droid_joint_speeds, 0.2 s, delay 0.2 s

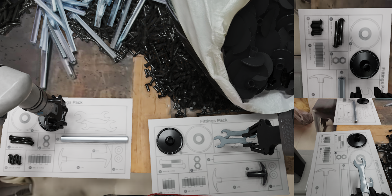R joints 19 78 -124 -67 -74 -65 78, 257 -219 80, -4 57 -82, 100 7 0, 20. L joints -30 -86 117 71 115 77 -290, 315 278 58, -1 -12 -99, 100 0 -1, 32. Camera 134 45 1034, 24 0 -97, 2 -100 0

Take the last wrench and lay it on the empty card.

[0.05, 0.11, 0.02, 0.43, 0.04, -0.09, -0.33, 1.00, 0.01, 0.01, 0.00, -0.04, -0.02, -0.02, 0.04, 0.47]
